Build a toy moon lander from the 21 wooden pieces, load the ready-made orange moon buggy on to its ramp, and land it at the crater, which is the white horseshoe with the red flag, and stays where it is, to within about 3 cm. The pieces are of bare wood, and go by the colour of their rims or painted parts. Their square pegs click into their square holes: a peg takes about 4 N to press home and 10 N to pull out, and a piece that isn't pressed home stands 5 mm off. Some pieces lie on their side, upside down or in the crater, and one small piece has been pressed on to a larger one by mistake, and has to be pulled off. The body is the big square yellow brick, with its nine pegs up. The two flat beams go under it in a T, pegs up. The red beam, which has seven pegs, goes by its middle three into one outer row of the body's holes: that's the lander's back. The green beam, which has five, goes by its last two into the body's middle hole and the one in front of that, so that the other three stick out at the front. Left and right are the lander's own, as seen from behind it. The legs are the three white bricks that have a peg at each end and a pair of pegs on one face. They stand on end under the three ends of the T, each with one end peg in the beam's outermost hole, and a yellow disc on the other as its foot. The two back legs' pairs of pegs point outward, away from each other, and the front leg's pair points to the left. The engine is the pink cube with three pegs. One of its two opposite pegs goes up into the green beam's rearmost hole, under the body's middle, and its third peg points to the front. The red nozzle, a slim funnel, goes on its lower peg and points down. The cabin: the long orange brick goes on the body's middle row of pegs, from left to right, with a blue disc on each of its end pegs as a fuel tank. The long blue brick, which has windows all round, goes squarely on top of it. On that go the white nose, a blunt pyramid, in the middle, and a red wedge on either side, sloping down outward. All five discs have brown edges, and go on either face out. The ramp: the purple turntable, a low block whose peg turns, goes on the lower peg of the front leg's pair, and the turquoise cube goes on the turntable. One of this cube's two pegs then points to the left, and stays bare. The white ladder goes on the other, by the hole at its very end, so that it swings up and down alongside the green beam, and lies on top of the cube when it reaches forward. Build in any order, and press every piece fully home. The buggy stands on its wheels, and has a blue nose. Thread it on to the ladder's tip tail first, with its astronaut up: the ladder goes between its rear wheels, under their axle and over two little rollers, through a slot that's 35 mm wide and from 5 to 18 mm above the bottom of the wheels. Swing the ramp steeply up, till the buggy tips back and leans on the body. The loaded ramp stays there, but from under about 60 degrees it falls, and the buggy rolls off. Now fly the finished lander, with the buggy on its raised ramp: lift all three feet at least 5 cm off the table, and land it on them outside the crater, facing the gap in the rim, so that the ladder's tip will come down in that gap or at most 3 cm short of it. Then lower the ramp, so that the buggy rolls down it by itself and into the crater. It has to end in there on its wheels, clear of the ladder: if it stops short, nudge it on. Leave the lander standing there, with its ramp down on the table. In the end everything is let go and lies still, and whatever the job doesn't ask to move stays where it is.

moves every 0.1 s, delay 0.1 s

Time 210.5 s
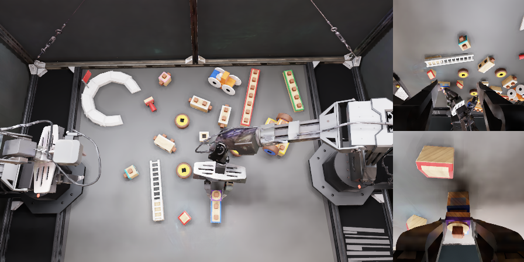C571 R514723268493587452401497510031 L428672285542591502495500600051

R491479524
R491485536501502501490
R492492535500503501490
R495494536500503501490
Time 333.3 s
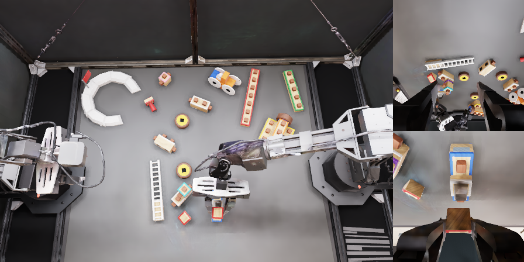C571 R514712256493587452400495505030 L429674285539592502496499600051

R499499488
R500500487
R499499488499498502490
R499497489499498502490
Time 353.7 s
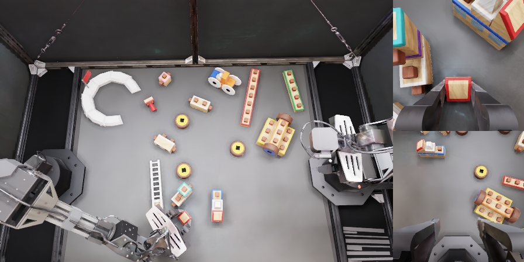C571 R570677292456590496504498400050 L489729255540586532565499424030

R497498496 L501491502
R497497497 L500493501
R498497497 L501492501
R498497497 L500493502
R497497497 L500493502
R497497497 L499493503
R497497497 L500492502
R497498496 L500492503
R497498497 L500492502
R497497497 L500493503
R497497497 L500493502
R497497497 L499493502
R497497497 L503481501499498498490
R497497496 L506469499497497496490
R497497497 L508468501495492495490
R498497497 L509471502493488494490
R497497498 L508479504492485494490
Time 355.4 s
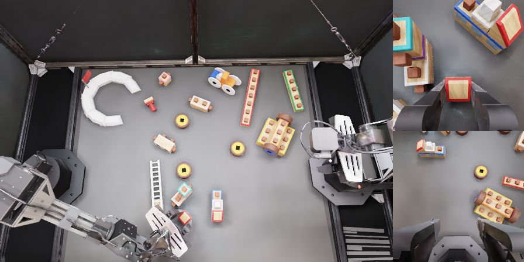C571 R570677292456590496504498400050 L489725255539586532569496427030

R497497497 L507486506492483495490
R498498497 L508486506491482495490
R497497497 L509484506491481494490
R497497497 L508484506491481494490
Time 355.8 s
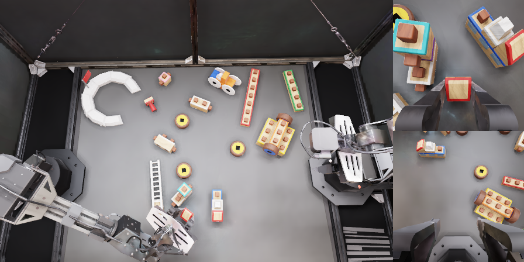C571 R570677292456590496504498400050 L491723256536588532581487443030

R498497497 L508484505490480494490
R497498497 L508484505490480494490
R498497497 L508484506491480494490
R497497497 L508485505491480494490
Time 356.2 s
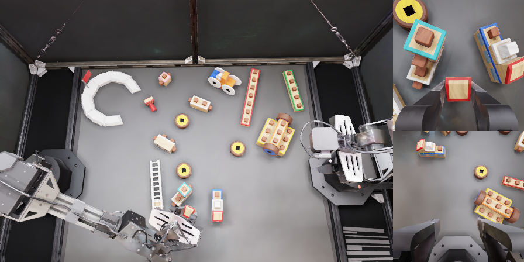C571 R570677292456590496504498400050 L493721258533589531591478465030

R498497497 L508484505490480494490
R497497497 L508484504490480495490
R498497497 L507483505490480495490
R498497497 L508483504490480494490
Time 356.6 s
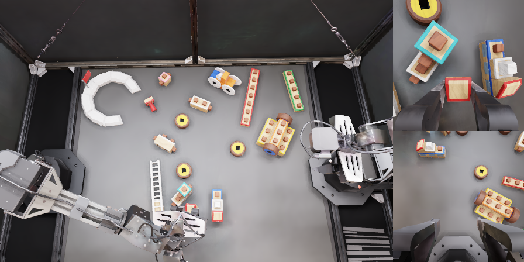C571 R570677292456590496504498400050 L495719260530591530595472490030

R497497497 L507483503490480494490
R497498497 L508482503490480495490
R497497497 L508483504490480495490
R497497498 L507482504490479495490
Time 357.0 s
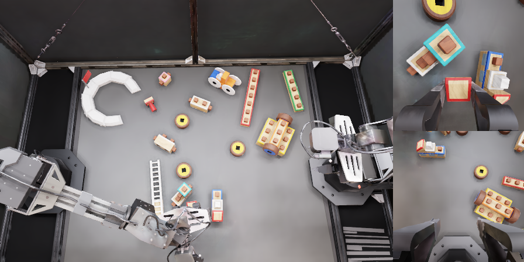C571 R570677292456590496504498400050 L497717261527593527593468517030

R497498497 L507483503491479495490
R497497497 L508480502490480495490
R497497497 L508481501490480495490
R498497497 L508480502490480495490
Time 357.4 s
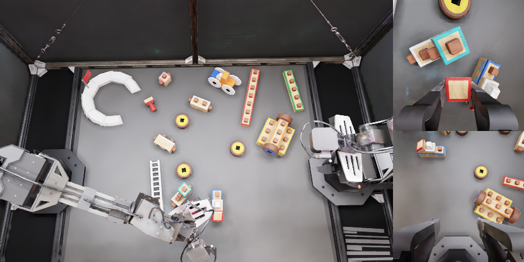C571 R570677292456590496504498400050 L499714262523594524585468542030

R497497497 L508480503490479495490
R497498498 L508480503490480495490
R497498497 L508479502490480495490
R497497497 L508479501490480496490
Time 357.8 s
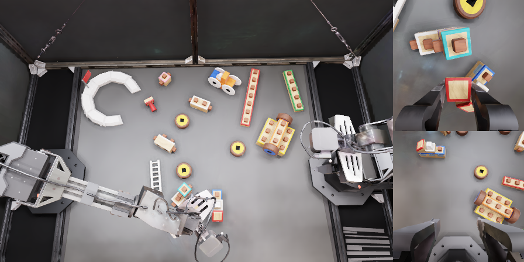C571 R570677292456590496504498400050 L501712263521596519571472565030

R497498497 L508479501490479496490
R497498497 L509479502490479496490
R498498498 L509479500490480496490
R498497497 L506482501494487496490
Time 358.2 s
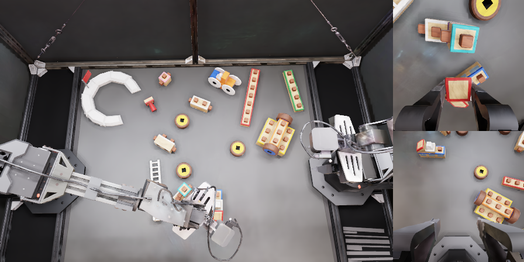C571 R570677292456590496504498400050 L503709264519597514552478583030

R497497498 L504485501497494497490
R498498497 L503486498498499497490
R498498497 L503486500499499497490
R498497497 L503485500499499497490
